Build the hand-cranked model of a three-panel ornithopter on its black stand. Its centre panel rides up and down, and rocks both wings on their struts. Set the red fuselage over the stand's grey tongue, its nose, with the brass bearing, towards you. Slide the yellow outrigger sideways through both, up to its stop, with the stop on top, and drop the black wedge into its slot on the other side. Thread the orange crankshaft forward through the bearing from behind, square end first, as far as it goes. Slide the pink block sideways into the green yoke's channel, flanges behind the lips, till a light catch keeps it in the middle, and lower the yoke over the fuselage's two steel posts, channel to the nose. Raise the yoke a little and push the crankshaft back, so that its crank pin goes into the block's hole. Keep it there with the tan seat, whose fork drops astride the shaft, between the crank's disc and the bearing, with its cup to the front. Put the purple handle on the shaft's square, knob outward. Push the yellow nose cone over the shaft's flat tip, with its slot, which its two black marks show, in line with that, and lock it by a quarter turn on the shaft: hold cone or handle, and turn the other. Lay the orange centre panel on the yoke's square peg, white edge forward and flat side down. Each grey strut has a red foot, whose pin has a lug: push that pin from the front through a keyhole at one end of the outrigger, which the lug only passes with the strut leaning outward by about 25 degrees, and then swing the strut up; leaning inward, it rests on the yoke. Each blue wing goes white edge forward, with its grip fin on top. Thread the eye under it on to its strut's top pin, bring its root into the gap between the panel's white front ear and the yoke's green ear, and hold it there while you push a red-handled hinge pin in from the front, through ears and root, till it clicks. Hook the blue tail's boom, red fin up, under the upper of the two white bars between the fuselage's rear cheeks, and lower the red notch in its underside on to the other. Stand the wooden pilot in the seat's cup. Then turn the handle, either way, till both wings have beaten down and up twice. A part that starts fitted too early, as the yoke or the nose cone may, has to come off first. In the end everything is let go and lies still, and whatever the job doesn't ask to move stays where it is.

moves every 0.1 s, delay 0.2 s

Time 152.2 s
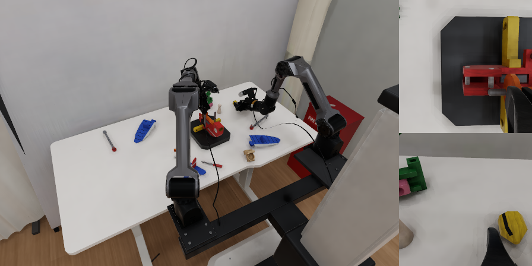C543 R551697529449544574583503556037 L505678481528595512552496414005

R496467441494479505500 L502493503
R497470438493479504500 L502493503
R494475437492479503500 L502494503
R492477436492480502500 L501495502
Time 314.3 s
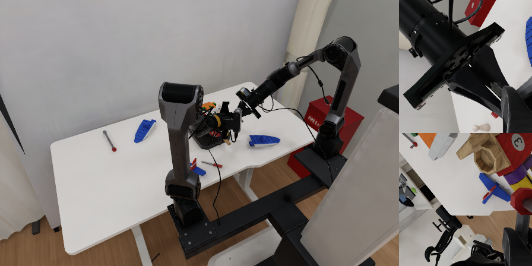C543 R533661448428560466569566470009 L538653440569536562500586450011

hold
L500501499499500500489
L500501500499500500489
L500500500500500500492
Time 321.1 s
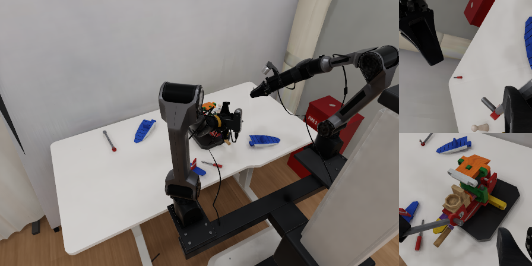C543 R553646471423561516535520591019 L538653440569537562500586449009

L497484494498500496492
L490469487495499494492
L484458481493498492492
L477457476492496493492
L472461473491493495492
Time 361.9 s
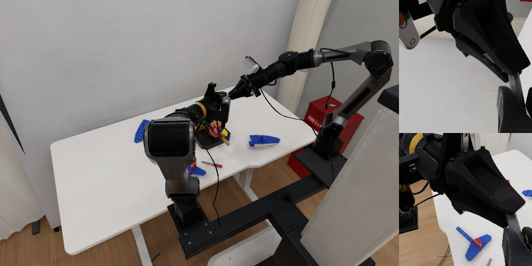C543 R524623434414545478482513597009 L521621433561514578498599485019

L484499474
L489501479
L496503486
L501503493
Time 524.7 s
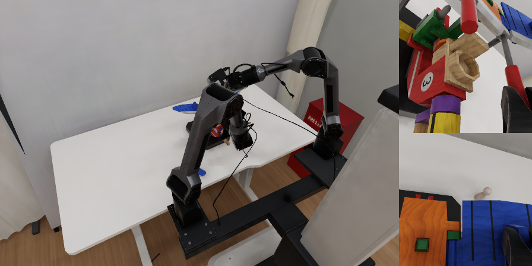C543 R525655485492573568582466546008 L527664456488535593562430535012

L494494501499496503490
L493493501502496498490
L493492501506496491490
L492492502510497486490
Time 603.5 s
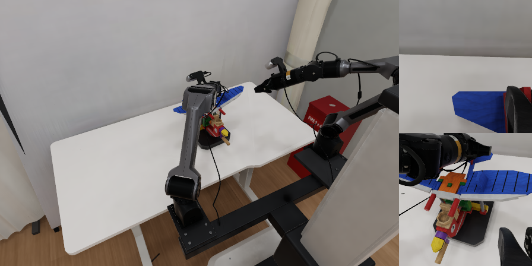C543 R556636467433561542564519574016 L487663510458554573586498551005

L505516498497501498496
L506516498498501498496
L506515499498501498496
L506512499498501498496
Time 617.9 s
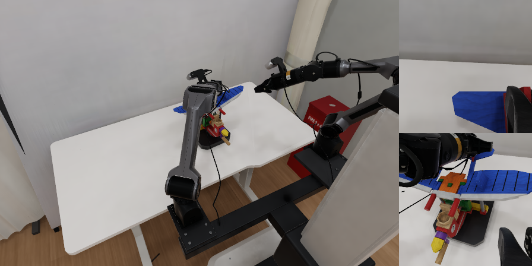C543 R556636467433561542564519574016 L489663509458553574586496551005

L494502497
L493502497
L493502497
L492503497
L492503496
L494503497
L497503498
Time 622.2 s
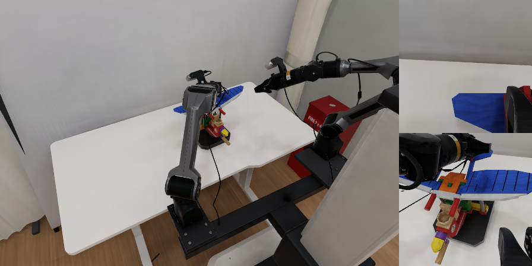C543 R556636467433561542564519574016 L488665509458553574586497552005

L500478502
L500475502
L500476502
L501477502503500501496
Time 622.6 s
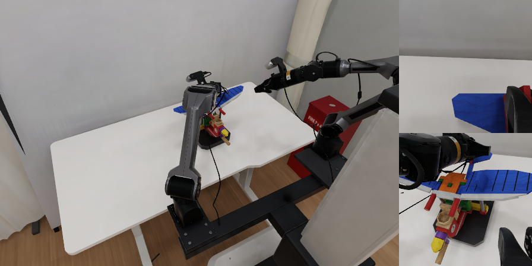C543 R556636467433561542564519574016 L488666508458555572586498551005

L500479502503500501496
L500481502504500501496
L500480502504500500496
L500481502503499500496
L500481502503499500496
L500481502503500500496
L500480502504500500496
L500480502504500500496
L500482502503499500496
L500483501503499500496
L500484502503500500496
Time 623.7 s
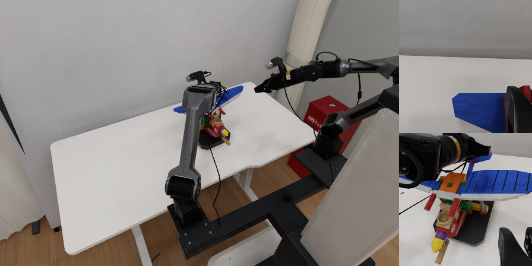C543 R556636467433561542564519574016 L488666508458555572586498551005

L500485502503500501496
L499488503503499500496
L499491503503499499496
L501494504
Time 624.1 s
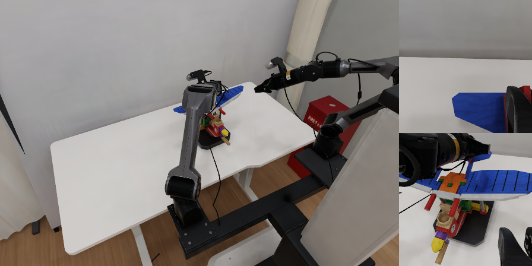C543 R556636467433561542564519574016 L487664508458555572586499551005

L502495504
L501495503
L501497502
L501499501
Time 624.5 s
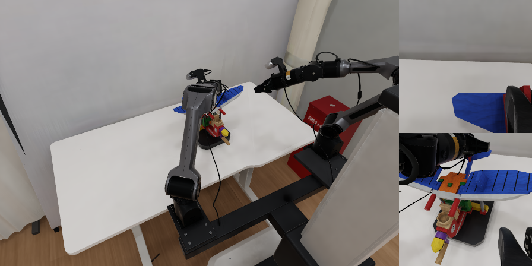C543 R556636467433561542564519574016 L487663508457554573586498552005

hold
hold
hold
L501500501501501501496
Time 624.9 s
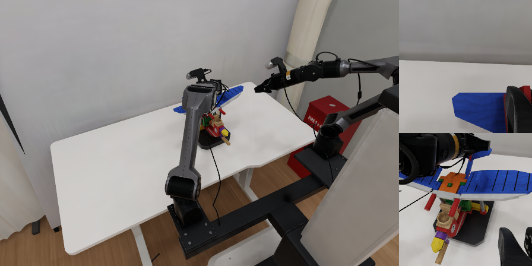C543 R556636467433561542564519574016 L487662508457554573585497552005

L501499502503501502496
L500500501503500502496
L500503500
L501506498
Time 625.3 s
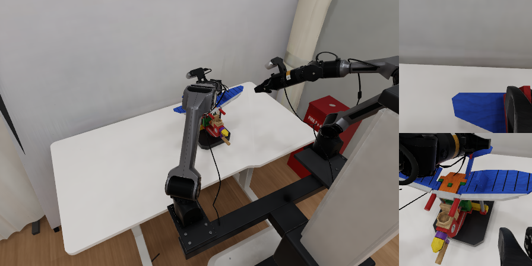C543 R556636467433561542564519574016 L487661510457550575586496551005

L501507497
L501507497
L501507497
L501507497
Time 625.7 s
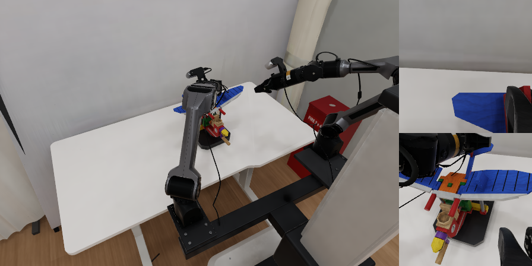C543 R556636467433561542564519574016 L487660510457550576586496551005

L500506498
L499504498
L498503499
L499503499
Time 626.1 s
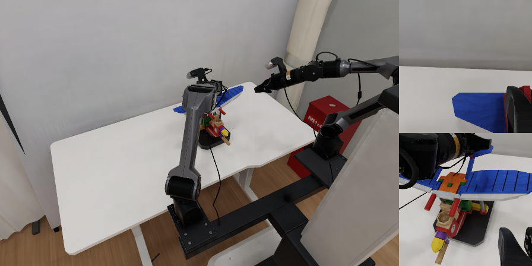C543 R556636467433561542564519574016 L488661509457550575586496551005

L499502500
hold
hold
hold
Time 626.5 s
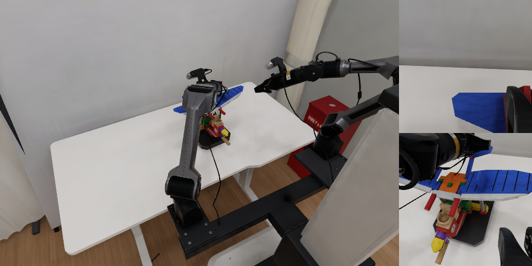C543 R556636467433561542564519574016 L488662509457550575586497551005

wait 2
L500499499
hold
L499500499
L500501499
L500502499
L500502499
L500503499
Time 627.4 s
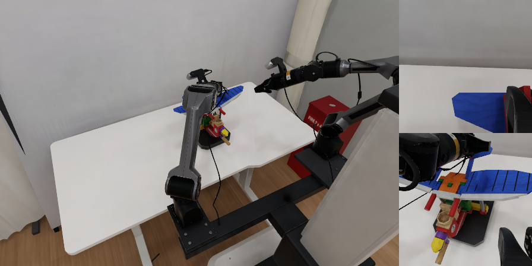C543 R556636467433561542564519574016 L487662509457550575586497551005

L500503500
L499504500
L497505500
L497504500
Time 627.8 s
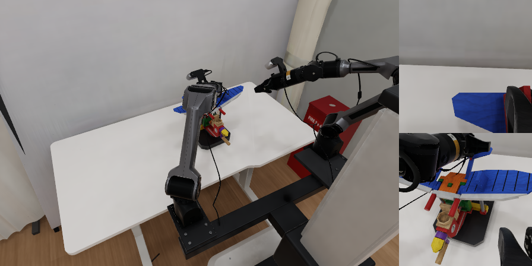C543 R556636467433561542564519574016 L487663509457550575586497551005

L497505500
L498505500
L498505500
L498507500
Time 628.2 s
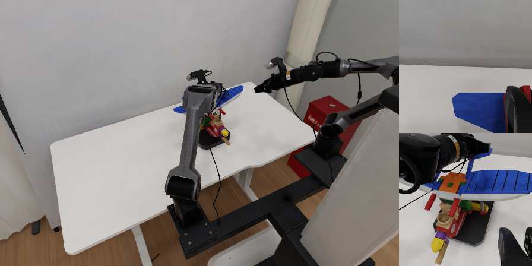C543 R556636467433561542564519574016 L487663509457550575586498551005

L497509500
L497508500
L497506500
L497504500
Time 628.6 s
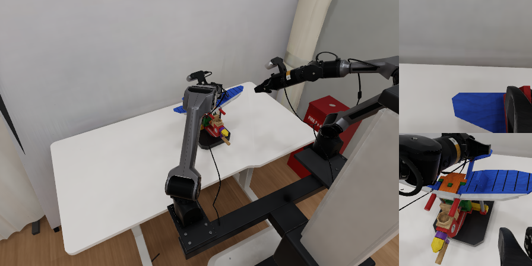C543 R556636467433561542564519574016 L487665509456550575586497551005

L497504500
L497503500
L498503500
L498502500
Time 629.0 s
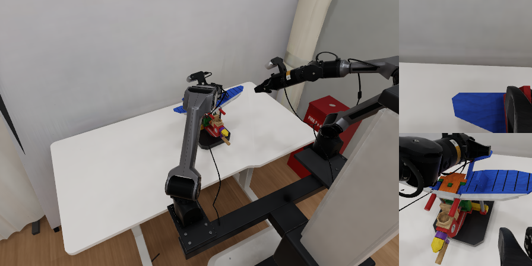C543 R556636467433561542564519574016 L487665509457550575586497552005

L498502500
L499502500
hold
hold
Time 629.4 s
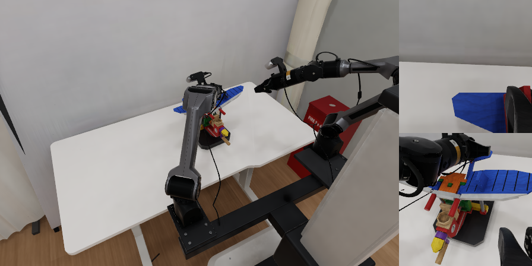C543 R556636467433561542564519574016 L487665509457550575586497551005

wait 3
L501503499
L503507499
L502506499
L503505497
L504503495
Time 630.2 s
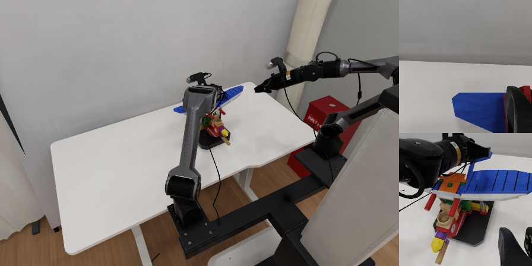C543 R556636467433561542564519574016 L487667509457550575586497551005

L505502494
L506501493
L506500492
L505499493
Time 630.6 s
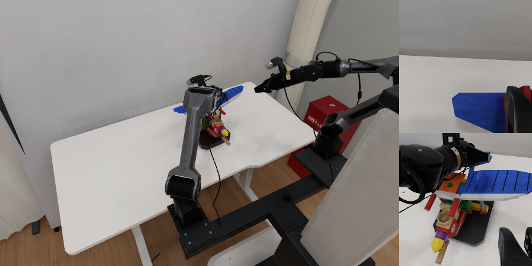C543 R556636467433561542564519574016 L488669508457551575586496551005

L504498494
L503497496
L503497497
L502497497
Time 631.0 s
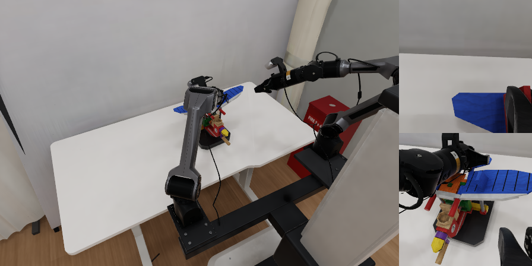C543 R556636467433561542564519574016 L489670506458551575586496551005

L502497497
L502497498
L500495499
L500495500
L500495500
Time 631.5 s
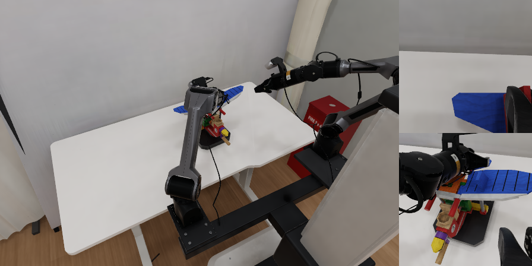C543 R556636467433561542564519574016 L489670505457551575586497551005

L500496501
L500497501
L500498501
L500498501
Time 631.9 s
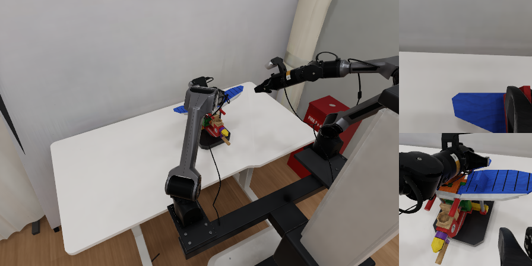C543 R556636467433561542564519574016 L489670505457551575586497551005

L500498501
L500498501
L500498501
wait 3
L497502503497500498496
L495504505494500496496
L495508506491500494496
L497511506490501493496
L497511506490501493496
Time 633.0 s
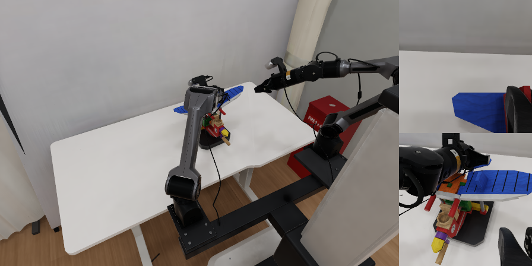C543 R556636467433561542564519574016 L489670506458555572585498552005

L497511506491501494496
L497511505492501494496
L497510505492501494496
L497509505493501495496
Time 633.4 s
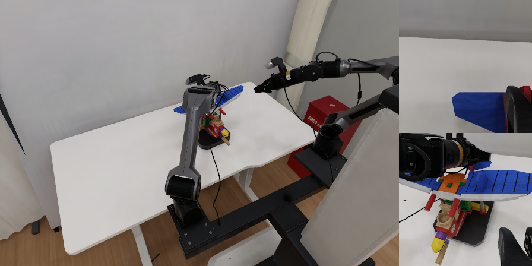C543 R556636467433561542564519574016 L488673508462566565585498552005

L497508504495501496496
L497507504496500497496
L497506503496500498496
L498506503496500498496
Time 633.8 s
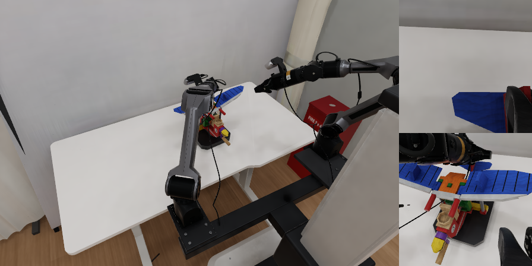C543 R556636467433561542564519574016 L487676509465572560585497552005

L497507503497500497496
L497507504497500497496
L497508504497500497496
L498506503498500498496
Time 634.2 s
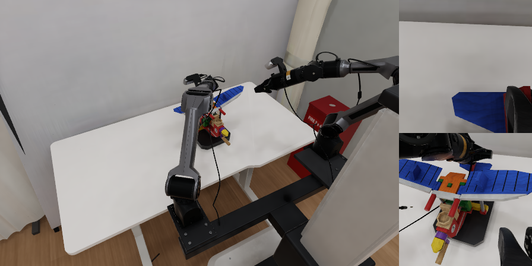C543 R556636467433561542564519574016 L487677509467575557585498552005

L498505502
L497506502
L497505502
L497505502
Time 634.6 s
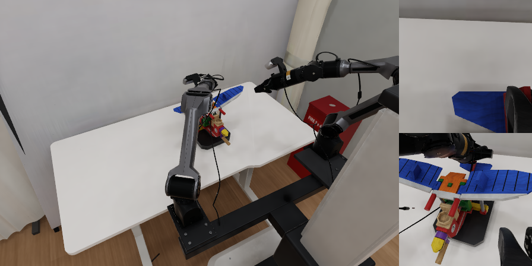C543 R556636467433561542564519574016 L487677509468576556585498552005

L497505502
L498505502
L499505501
L500504501
L500504500
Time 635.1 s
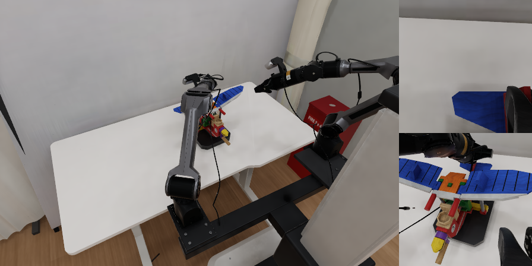C543 R556636467433561542564519574016 L487678510468577556585498552005

L500503500
L500503500
L500503500
L500503500
L501503500
L500502500
L500502500
L500502500
L500502500
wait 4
L500501500499500500514
L500501500499500500511
L500500499500500500506
L502493500
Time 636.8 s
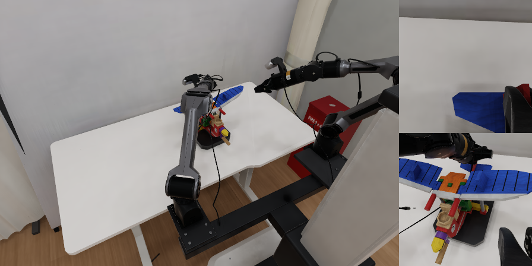C543 R556636467433561542564519574016 L486681509468577555585499552015

L504490501
L503490501
L503490501
L503492501
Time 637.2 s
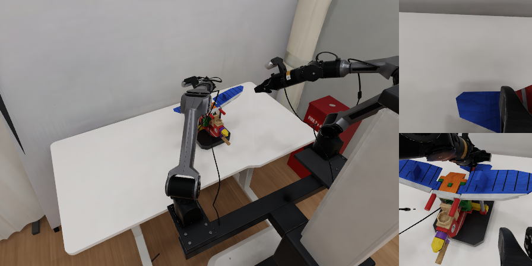C543 R556636467433561542564519574016 L485681509468577554585499552015

L503495500
L502498500
hold
hold
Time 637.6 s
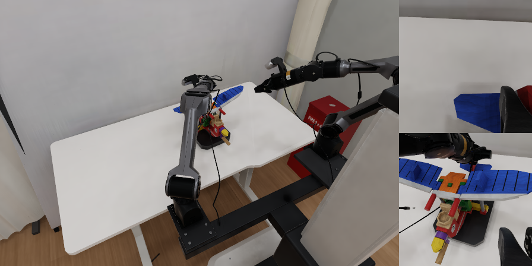C543 R556636467433561542564519574016 L486679510468577556585498552015

hold
hold
hold
hold
hold
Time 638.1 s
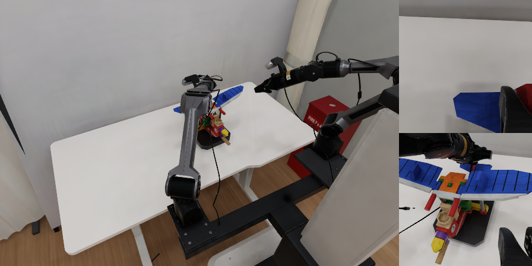C543 R556636467433561542564519574016 L486679510468577555585498552015

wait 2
R498497508501500497523 L503497497
R496494516503500494523 L506493494
R493489536506500488512 L510483487
R491486553508500482500 L512475481500501500500
R495486566509500478500 L514464474502504501500
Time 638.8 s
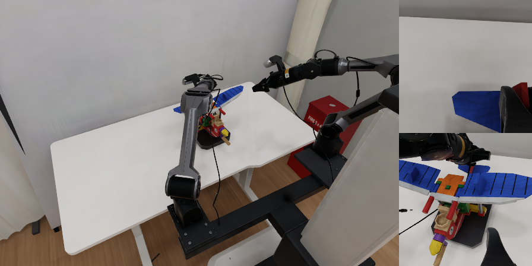C543 R555634472436563543565515574039 L488676508468577556585497553015

R499489571509500476500 L516456469504506503500
R507494572508501475500 L518452463506509503500
R512497572507502475500 L520451460507511503500
R520500572505503475500 L519455454507513503500
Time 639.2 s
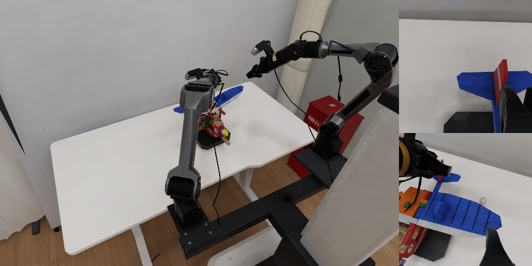C543 R553630495452572550567493574039 L492662498469574559587498549015

R525502571504504476500 L517459450507513503500
R531505569503504476500 L515466445506514502500
R535506567502505477500 L513471441506514502500
R541508564501506477500 L512479438506515502500
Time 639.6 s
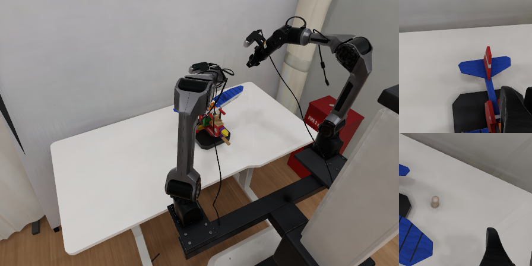C543 R559630519474579556565472570039 L497645482475568569593497537015

R546509561500507477500 L512485436506516502500
R544513553498506479500 L516492436506518501500
R541516545496504482500 L520496436506521501500
R515527526493498489500 L524503435505523501500
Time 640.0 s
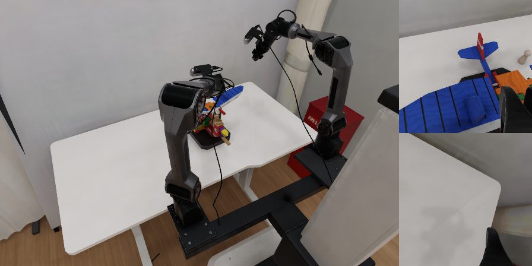C543 R572633540497582557561456566039 L501637460485563577598497521015

R491535510491494495500 L526507435505525501500
R467543495489489501500 L523514436505525500500
R452547485487487505500 L521519438504524500500
R444547479487485507500 L516519451502519501500
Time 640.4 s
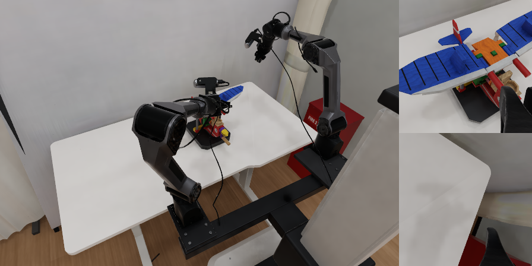C543 R574644546503587550555457572039 L508637438506557582600497495015

R442546476488486508500 L511517464501515501500
R444544474488486509500 L506511480500509501500
R446545471488487509500 L504508490500505500500
R448546467487487509500 L503506495499503500500
